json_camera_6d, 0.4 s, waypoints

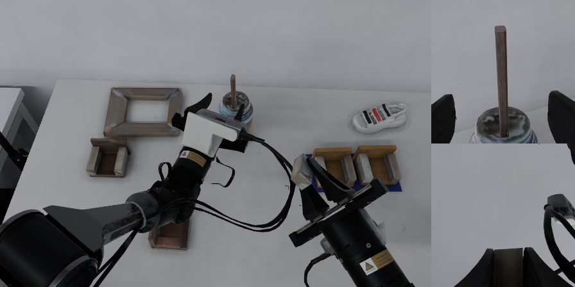R 130 39 535, -45 -80 40, -67 59 45, 16. L 16 -70 736, 40 -76 52, 92 35 -20, 60. Camera 762, 0 -56 -83
{"right": {"position": [0.130, 0.039, 0.535], "rotation": [0.597, 0.065, 0.800, -0.667, 0.594, 0.450], "gripper": 0.016}, "left": {"position": [0.016, -0.070, 0.736], "rotation": [0.029, -0.556, -0.831, 0.916, 0.347, -0.200], "gripper": 0.060}}

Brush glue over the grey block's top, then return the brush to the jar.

{"right": {"position": [0.130, 0.036, 0.530], "rotation": [0.593, 0.047, 0.804, -0.673, 0.577, 0.462], "gripper": 0.000}, "left": {"position": [0.016, -0.070, 0.736], "rotation": [0.029, -0.556, -0.831, 0.916, 0.347, -0.200], "gripper": 0.060}}
